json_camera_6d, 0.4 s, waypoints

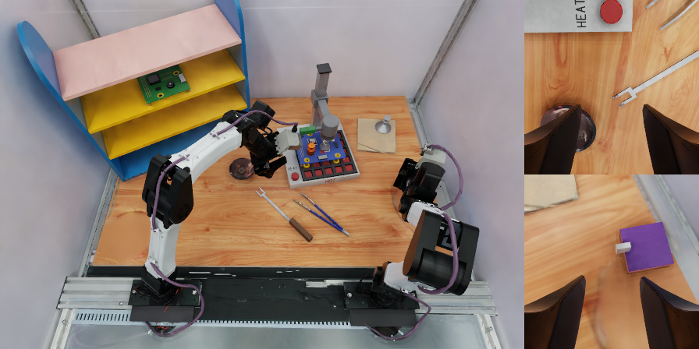R 474 10 1006, 36 -47 81, 92 32 -22, 54. L 22 -25 1003, 52 38 76, 16 84 -52, 60. Camera 966, -4 -52 -85
{"right": {"position": [0.474, 0.010, 1.006], "rotation": [0.154, -0.823, -0.546, 0.920, 0.321, -0.225], "gripper": 0.054}, "left": {"position": [0.022, -0.025, 1.003], "rotation": [0.837, -0.396, -0.378, 0.160, 0.837, -0.523], "gripper": 0.060}}

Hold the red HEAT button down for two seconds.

{"done": true}
